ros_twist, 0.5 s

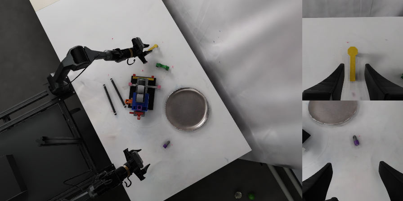R 233 -283 203, 67 3 -74, 6 -100 1, 77. L 560 262 47, 85 -3 -52, -4 -100 -1, 33. Camera 310 -223 1442, 8 14 -99, 88 -48 0

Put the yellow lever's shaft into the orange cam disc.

right_twist: {linear: {x: 0.000, y: 0.001, z: 0.000}, angular: {x: 0.00, y: 0.00, z: -0.01}}
right_gripper: {position: 0.078}
left_twist: {linear: {x: 0.016, y: 0.002, z: -0.029}, angular: {x: 0.00, y: 0.00, z: 0.00}}
left_gripper: {position: 0.032}
